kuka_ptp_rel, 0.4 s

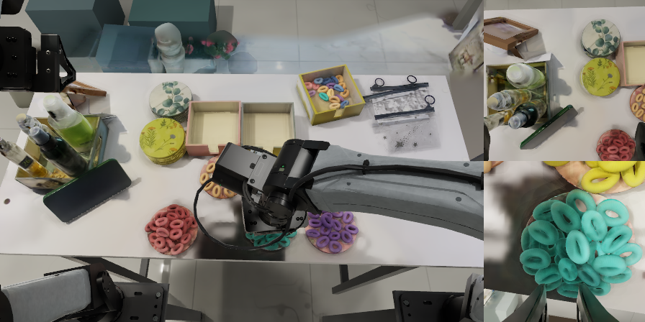R joints 66 108 77 -53 0 58, 147 25 63, 3 9 -100, 15 -99 -9, 23. L joints 13 76 98 -84 7 12, 273 352 325, 49 -1 -87, -1 -100 0, 98. Camera -23 52 679, 43 4 -90, 3 -100 -2

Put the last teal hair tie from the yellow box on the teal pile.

R: PTP_REL {A1 -12.24, A2 1.66, A3 4.23, A4 -1.68, A5 0.28, A6 2.14}
R: GRIP(35.0)
